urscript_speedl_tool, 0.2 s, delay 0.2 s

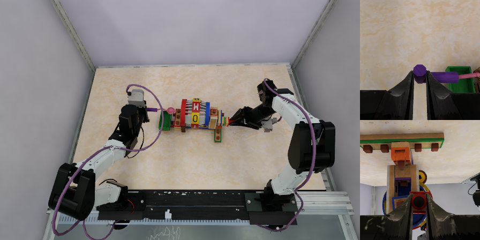R 201 839 466, -51 86 3, -9 -2 -100, 17. L -192 805 533, 9 28 96, 100 0 -9, 16. Camera 959, -3 87 50, 100 4 0

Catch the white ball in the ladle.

speedl(in_tool([-0.026, -0.049, -0.048, 0.01, -0.01, -0.01]), a=5) # right
rq_move(245) # right
speedl(in_tool([0.000, 0.000, 0.000, 0.00, 0.00, 0.00]), a=5) # left
rq_move(253) # left
